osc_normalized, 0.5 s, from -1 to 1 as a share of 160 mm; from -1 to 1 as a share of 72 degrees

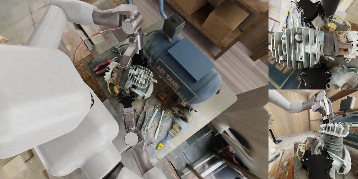R 219 40 152, 52 86 -1, 86 -51 -5, 38. L 365 90 163, -13 -34 -93, -44 86 -26, 40. Camera 128 -148 896, 17 21 -96, 77 -63 0

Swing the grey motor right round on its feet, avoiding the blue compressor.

[-0.021, 0.088, 0.011, -0.007, -0.009, 0.004, -0.01, -0.006, -0.108, 0.007, 0.016, -0.014, -0.144, -0.02]
